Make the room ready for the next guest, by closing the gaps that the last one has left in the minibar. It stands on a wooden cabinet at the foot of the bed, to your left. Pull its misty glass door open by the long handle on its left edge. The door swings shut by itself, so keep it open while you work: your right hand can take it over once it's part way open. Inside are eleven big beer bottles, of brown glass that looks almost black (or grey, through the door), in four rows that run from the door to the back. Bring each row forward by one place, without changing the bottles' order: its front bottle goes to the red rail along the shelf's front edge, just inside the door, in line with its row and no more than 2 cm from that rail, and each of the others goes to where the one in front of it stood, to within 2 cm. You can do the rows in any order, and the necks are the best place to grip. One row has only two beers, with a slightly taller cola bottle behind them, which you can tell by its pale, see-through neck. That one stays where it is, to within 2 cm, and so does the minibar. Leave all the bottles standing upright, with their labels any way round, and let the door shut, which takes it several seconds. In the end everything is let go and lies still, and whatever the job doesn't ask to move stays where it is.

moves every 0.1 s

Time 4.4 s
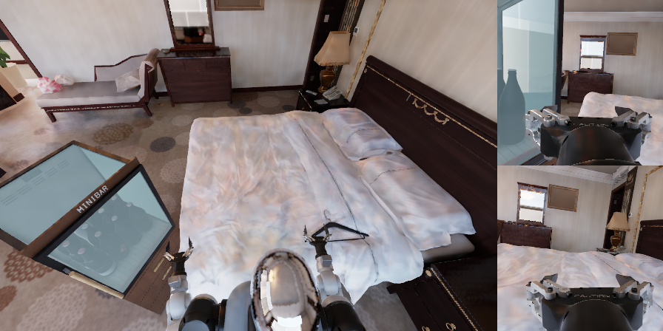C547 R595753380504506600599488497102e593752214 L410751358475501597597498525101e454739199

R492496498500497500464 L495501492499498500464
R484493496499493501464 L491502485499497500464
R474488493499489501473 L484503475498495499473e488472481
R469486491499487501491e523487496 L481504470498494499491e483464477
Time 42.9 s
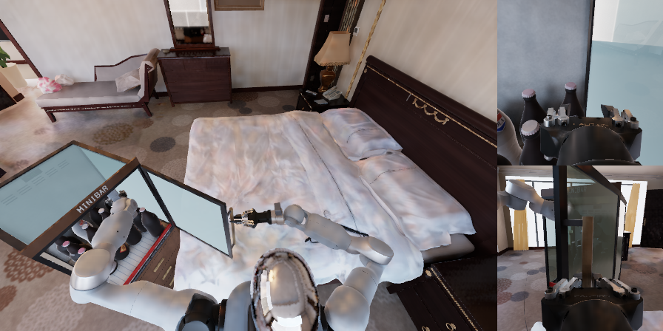C547 R478713362401514500500500600017e632710319 L306733414433546559566499575056e382667289

R503499505 L472509499499497502500
R503499505 L477510497499497501500
R503499505 L489511496
R503499505 L491510496498499500500
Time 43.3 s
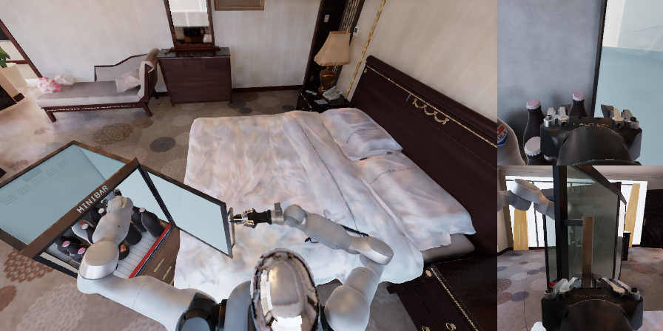C547 R478713362401514500500500600017e632710319 L298732415430543558564500577056e384667295

R503499505 L490511498
R503499505 L489511497498499500500
R503499505 L491511496
R503499505 L494512496498499500500
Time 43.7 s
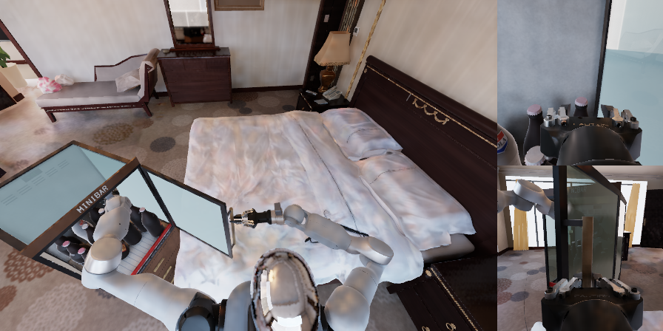C547 R478713362401514500500500600017e632710319 L294731416429541557563500578056e385667298

R503499505 L494511496
R503499505 L494512496499499499500
R503499505 L493511496
R503499505 L496512495
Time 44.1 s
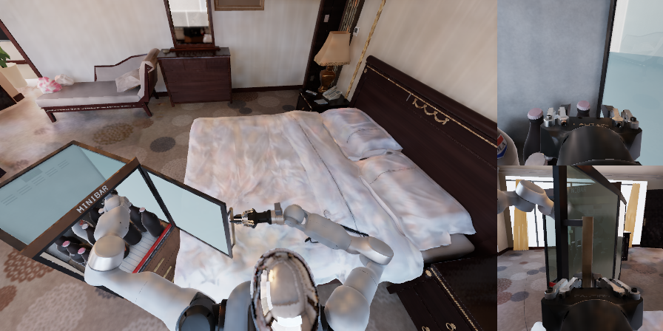C547 R478713362401514500500500600017e632710319 L292731417428540557562499578056e386668300

R503499505 L499512495
R503499505 L501513495497500499500
R503499505 L502513495497500499500
R503499505 L502513495
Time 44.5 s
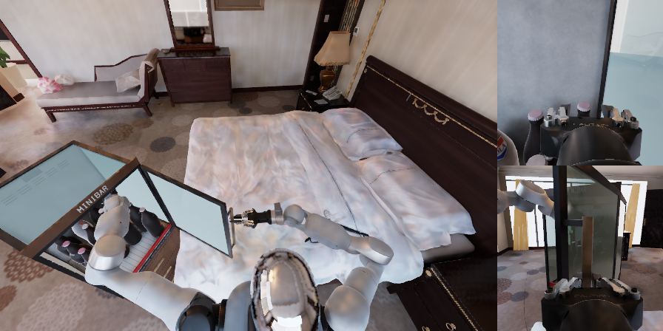C547 R478713362401514500500500600017e632710319 L291731417428540557562500578056e386668300

R503499505 L501513494
R503499505 L501511495
R503499505 L500506497
R503499505 L500504498
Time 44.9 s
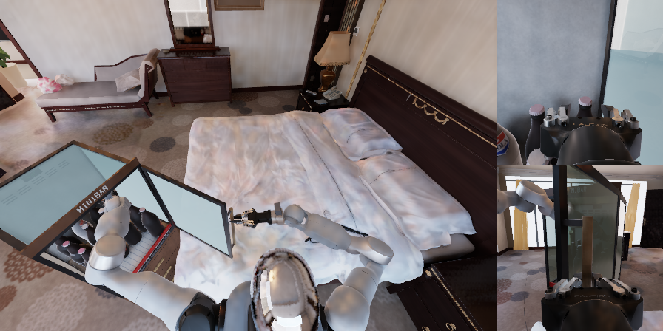C547 R478713362401514500500500600017e632710319 L292734416429542556562501578056e386669301

R503499505 L500502499
R503499505
R503499505
R503499505
R503499505
R503499505 L494505504
R503499505 L488510509
R503499505 L483511513
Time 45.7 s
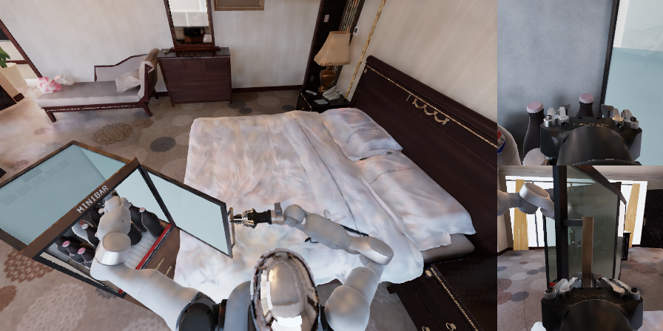C547 R478713362401514500500500600017e632710319 L290737417429543556562500578056e387671304

R503499505 L481509513
R503499505 L482507511
R503499505 L485505509
R503499505 L488503508
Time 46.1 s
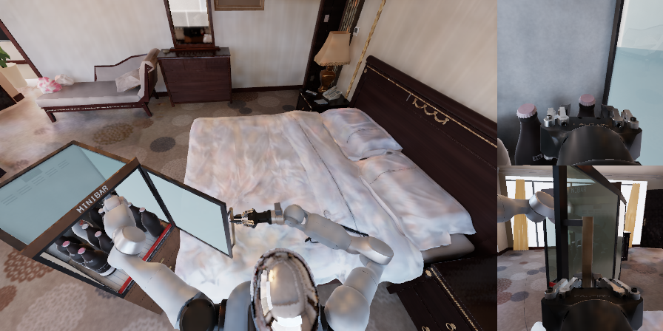C547 R478713362401514500500500600017e632710319 L284742422429543556562501578056e392680315

R503499505 L491502506
R503499505 L493499505
R503499505 L497498503501500501460
R503499505 L499497502501500500460
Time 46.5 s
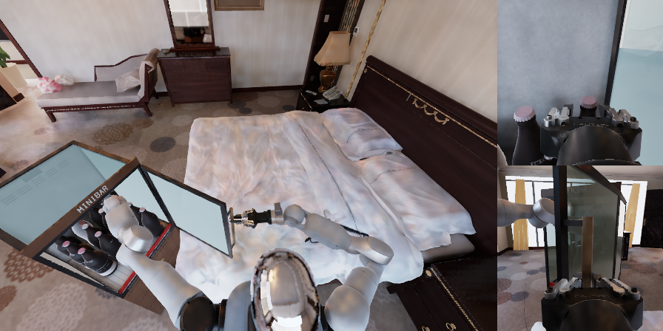C547 R478713362401514500500500600017e632710319 L282743423429542556562501578037e395686318

R503499505 L500498502500500500460
R503499505 L500497501500500500473
R503499505 L499498500500500500477
R503499505 L499498500501500500477
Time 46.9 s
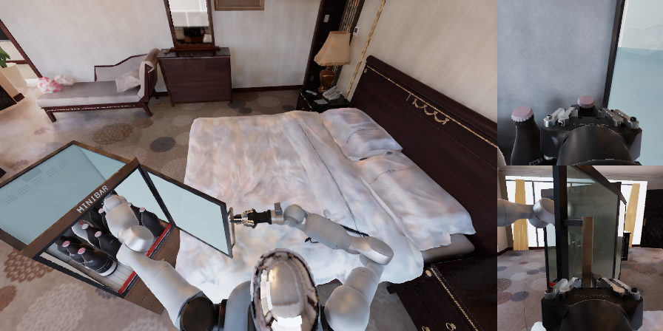C547 R478713362401514500500500600017e632710319 L282743424429543556562501578024e395686318

R503499505 L498497500501499500477
R503499505 L499495500501500501490
R503499505 L499493500
R503499505 L499491500
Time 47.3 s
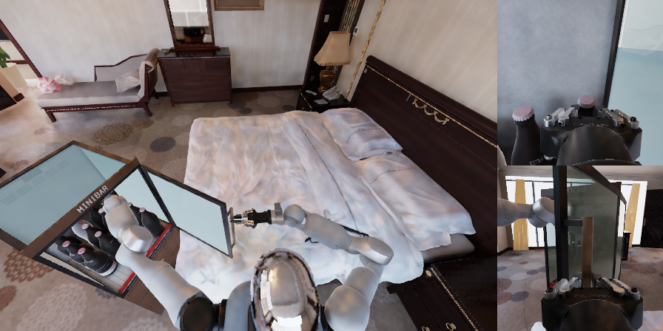C547 R478713362401514500500500600017e632710319 L282743424429542556562501578024e394685318

R503499505 L498488501501499502490
R503499505 L498487501
R503499505 L497486502e497498496
R503499505 L496486502
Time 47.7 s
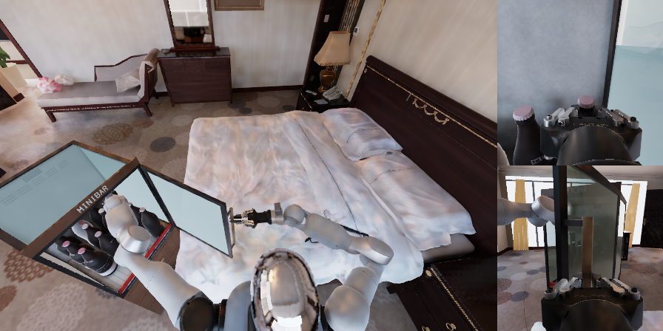C547 R478713362401514500500500600017e632710319 L283743423429543555562503578024e394684317

R503499505 L496486502503499500490
R503499505 L496486503
R503499505 L496486503503500501490
R503499505 L496486503503500502490
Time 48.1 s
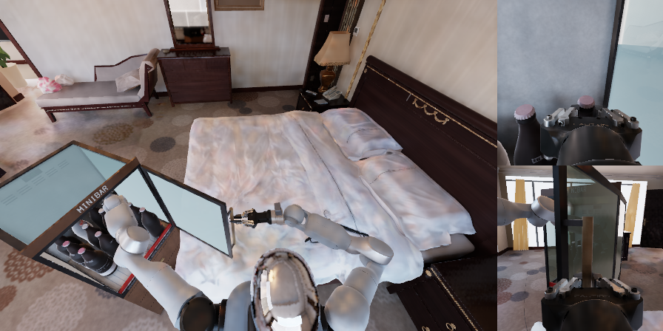C547 R478713362401514500500500600017e632710319 L283743423429544555562502578024e393684317

R503499505 L496486503503500502490
R503499505 L496487503503500502490
R503499505 L497490502
R503499505 L497493500
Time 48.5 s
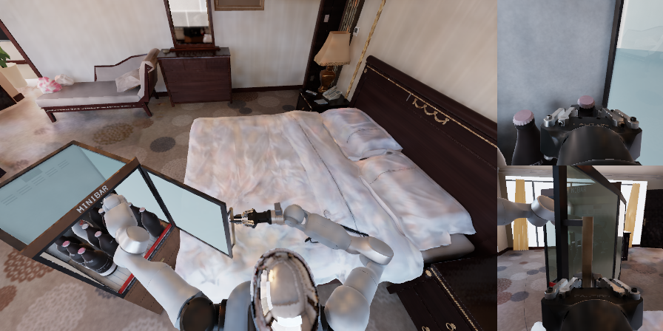C547 R478713362401514500500500600017e632710319 L282741424429542556562501578024e393684316

R503499505 L498496499
R503499505
R503499505
R503499505
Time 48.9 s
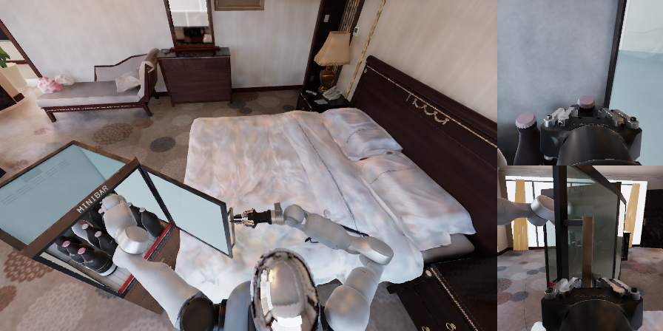C547 R478713362401514500500500600017e632710319 L282740423428541556562500578024e393683316

R503499505
R503499505
R503499505
R503499505
R503499505 L501500500
R503499505 L502500499
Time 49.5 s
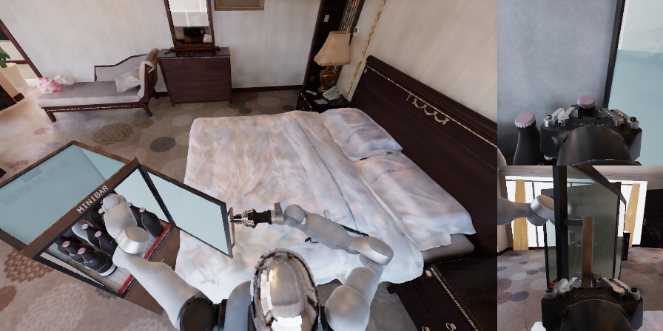C547 R478713362401514500500500600017e632710319 L282740424428541556562501578024e393683316

R503499505 L507500497
R503499505 L512501495499501499490
R503499505 L520502493
R503499505 L526503493500503498490
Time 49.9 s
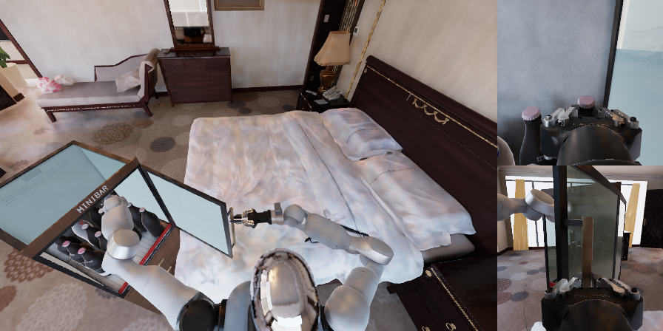C547 R478713362401514500500500600017e632710319 L286739420428541556562502578024e389677308

R503499505 L533503493500504498490
R503499505 L536503493499504498490
R503499505 L536503494499504498490
R503499505 L534501496500504498490
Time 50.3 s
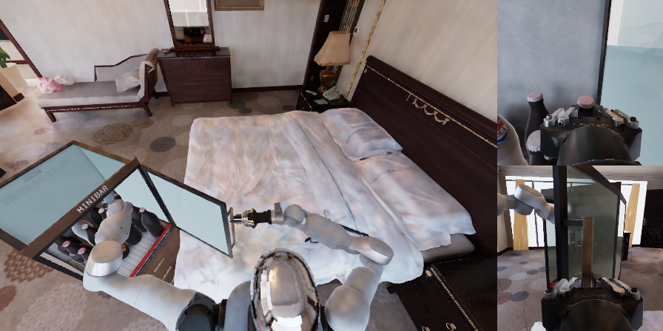C547 R478713362401514500500500600017e632710319 L296740414431543558565502576024e384672296

R503499505 L529500499501504499490
R503499505 L524500501501503499490
R503499505 L517501503
R503499505 L512502505
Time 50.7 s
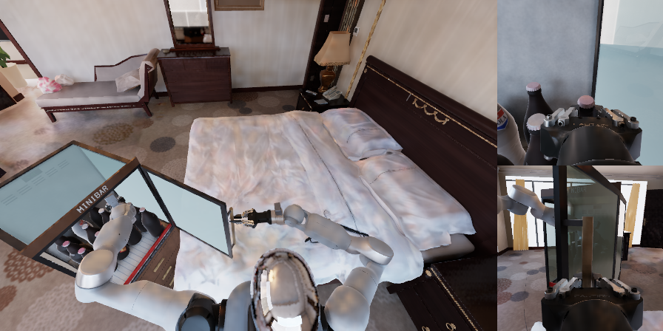C547 R478713362401514500500500600017e632710319 L302741412432544559566501575024e381672290

R503499505 L508503506
R503499505 L506504506
R503499505 L507505505
R503499504 L507503506
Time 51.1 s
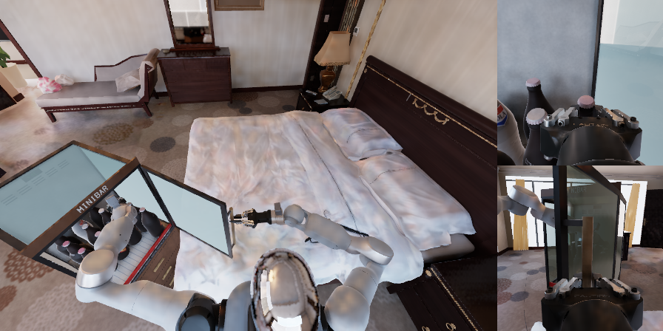C547 R478713362401514500500500600017e632710319 L302743411432543559566500575024e382672290

R503499504 L506500507500502500533
R503499505 L507501507499502500533
R503499504 L508505505498502499528
R503499504 L508516499496501498511
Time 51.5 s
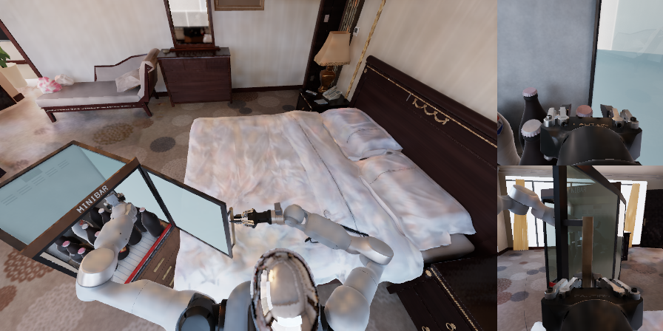C547 R478713362401514500500500600017e632710319 L302739414432540561566499575054e382672290

R503499504 L512510494496501498500
R503499504 L517505491496502498500
R503499504 L523492485498501498500
R503499504 L528487478498500497500
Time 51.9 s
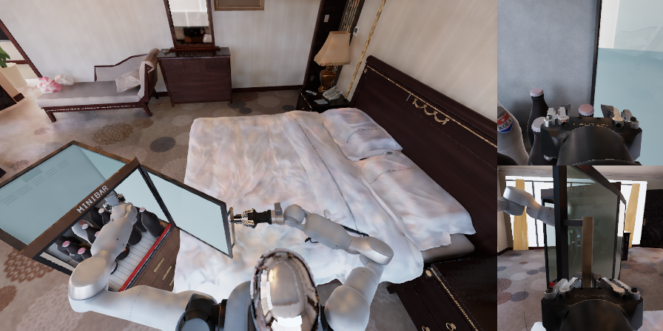C547 R478713362401514500500500600017e632710319 L305735408431541559566501575056e380674282

R503499504 L532494475498500496500
R503499504 L531502474497500495500
R503499504 L529507476497500495500
R503499504 L528504476498500496500
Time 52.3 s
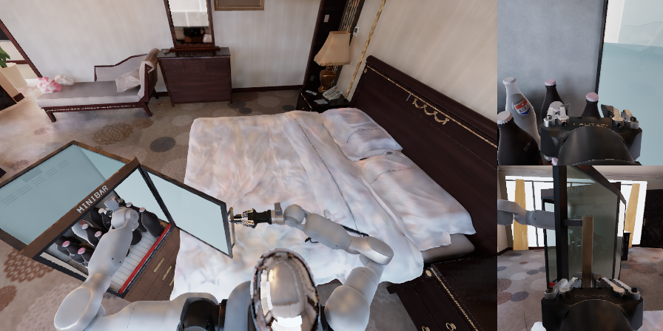C547 R478713363401514500500500600017e632710319 L313733397431545556563501577056e378687266

R503499504 L528506473497500496500
R503499504 L527506474498500496500
R503499504 L526504476498500497500
R503499504 L524504477497500497500e506519481
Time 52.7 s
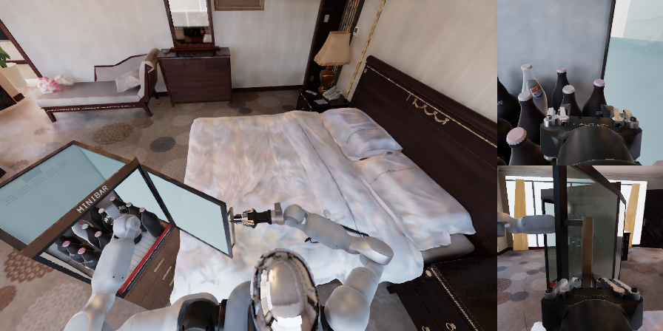C547 R478713363401514500500500600017e632710319 L319733386431549553561500579056e379700257

R503499504 L522504480497500497500
R503499504 L519505483497500498500
R503499504 L514506491
R503499504 L512505493498502499500
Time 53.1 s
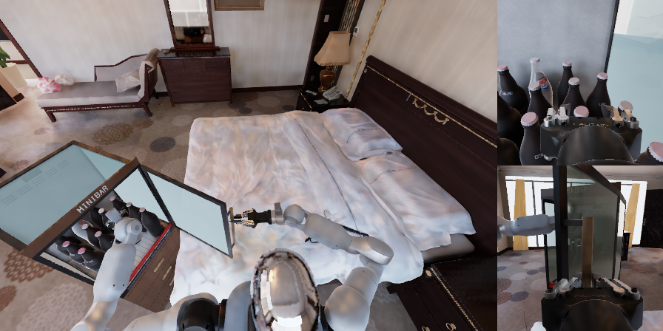C547 R478713363401514500500500600017e632710319 L324733379431551551559499581056e381704252

R503499504 L511505491497501499500
R503499504 L511506491497501499500e501497492
R503499504 L511505494497501499500e500494493
R503499504 L510505494497501500500
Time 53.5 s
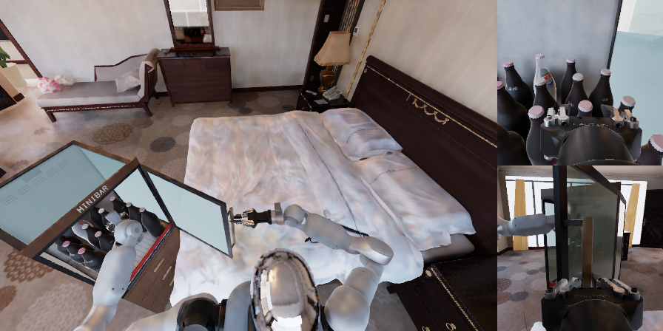C547 R478713363401514500500500600017e632710319 L326733376431553550558499581056e381705249

R503499504 L511504495
R503499504 L510505493
R503499504 L509505494498502499500
R503499504 L508505497e499494496
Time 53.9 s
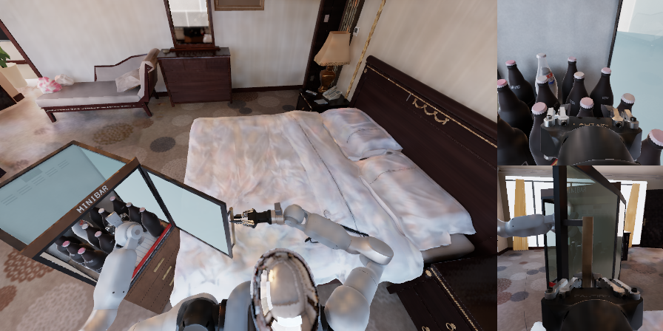C547 R478713363401514500500500600017e632710319 L327733374431553550558499581056e382706247

R503499504 L507505499e498492498
R503499504 L506504500497502500500
R503499504 L506504501497502500500
R503499504 L506504501
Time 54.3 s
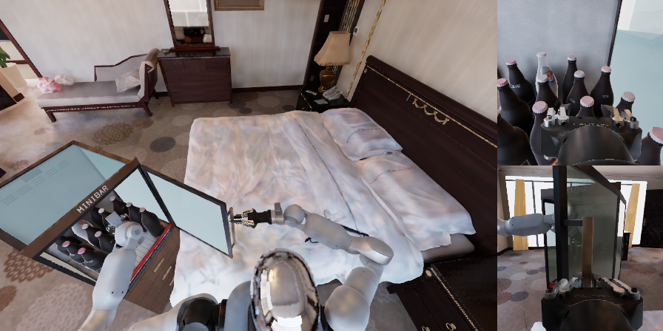C547 R478713363401514500500500600017e632710319 L328733373431553550559500581056e382705247

R503499504 L505504500
R503499504 L503503500
R503499504 L501502500
R503499504
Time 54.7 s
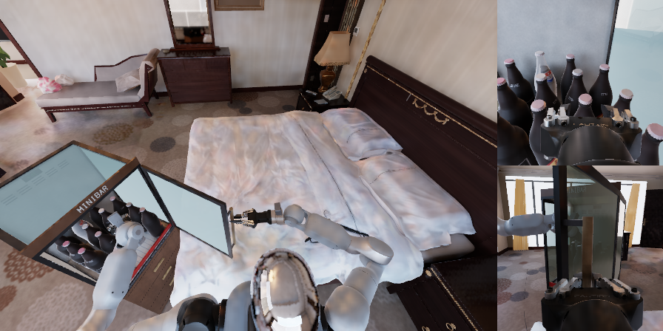C547 R478713363401514500500500600017e632710319 L329734374432554550559501580056e382704247

R503499504
R503499504
R503499504
R503499504
R503499504 L494506503
R503499504 L488511507
R503499504 L483515510
R503499504 L482515510
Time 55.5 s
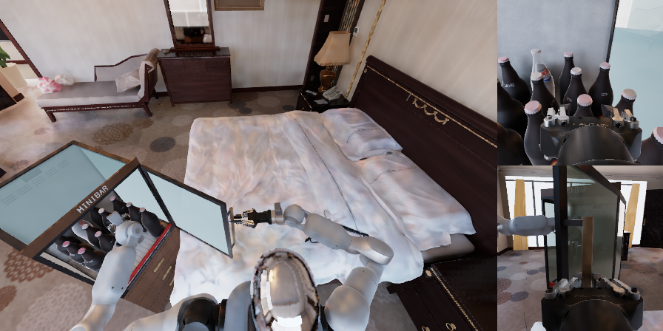C547 R478713363401514500500500600017e632710319 L325738377432554550560501580056e381701250

R503499504 L484514508
R503499504 L486512506
R503499504 L489509505
R503499504 L491507504
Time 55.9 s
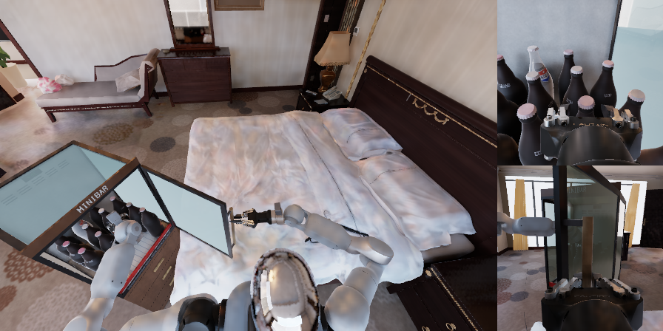C547 R478713363401514500500500600017e632710319 L320743380432554550560501580056e379698253

R503499504 L494505502
R503499504 L497502501501499500460
R503499504 L499501500501499500460
R503499504 L500500500500500500460
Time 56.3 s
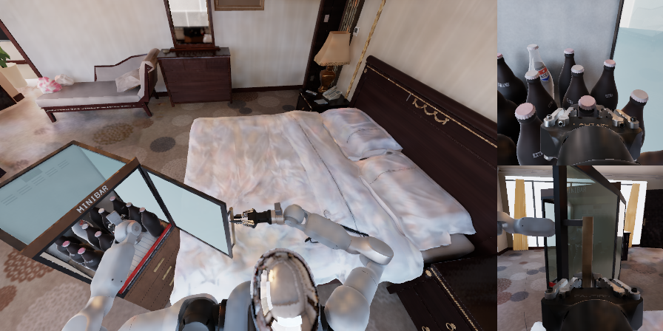C547 R478713363401514500500500600017e632710319 L319744380432554549559501581027e379697254

R503499504 L500499500500500500473
R503499504 L499499500500500500477
R503499504 L499499500500500500477
R503499504 L499499500500500500477
R503499504 L499497500
R503499504 L499494500
